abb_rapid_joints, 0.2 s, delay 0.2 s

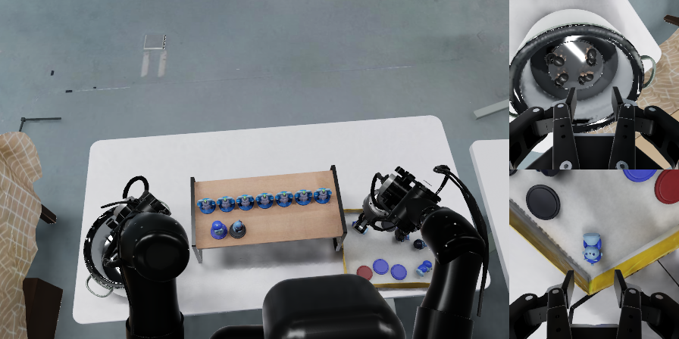R joints 95 -17 -53 59 103 -31 -30, 433 -228 87, 8 10 -99, -79 62 0, 48. L joints -130 7 100 -98 138 25 -18, 304 384 200, -1 29 -96, -76 63 19, 44. Camera 10 48 1278, 44 3 -90, 1 -100 -2
T_ROB_R: MoveAbsJ [94.8,-16.8,-52.5,59.3,103.3,-31.5,-30.2], vmax, fine, tool0;
T_ROB_R: g_MoveTo 48.1;
T_ROB_L: MoveAbsJ [-129.6,6.6,99.9,-98.3,138.1,25.5,-17.6], vmax, fine, tool0;
T_ROB_L: g_MoveTo 44.4;

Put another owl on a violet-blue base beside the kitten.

T_ROB_R: MoveAbsJ [93.2,-13.6,-57.0,56.5,106.4,-29.0,-31.1], vmax, fine, tool0;
T_ROB_L: g_MoveTo 44.9;
